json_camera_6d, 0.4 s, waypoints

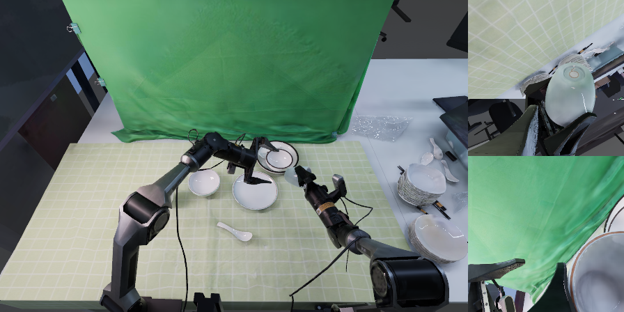R 226 66 828, -30 -64 70, 43 57 70, 71. L 118 31 813, 87 28 41, 24 -96 15, 99. Camera 875, -1 -64 -77
{"right": {"position": [0.226, 0.066, 0.828], "rotation": [0.851, -0.514, -0.105, 0.429, 0.566, 0.704], "gripper": 0.071}, "left": {"position": [0.118, 0.031, 0.813], "rotation": [-0.435, 0.032, 0.900, 0.243, -0.958, 0.152], "gripper": 0.099}}

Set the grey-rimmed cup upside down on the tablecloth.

{"right": {"position": [0.225, 0.065, 0.824], "rotation": [0.861, -0.501, -0.083, 0.398, 0.563, 0.725], "gripper": 0.030}, "left": {"position": [0.128, 0.036, 0.810], "rotation": [-0.410, 0.064, 0.910, 0.251, -0.951, 0.181], "gripper": 0.099}}
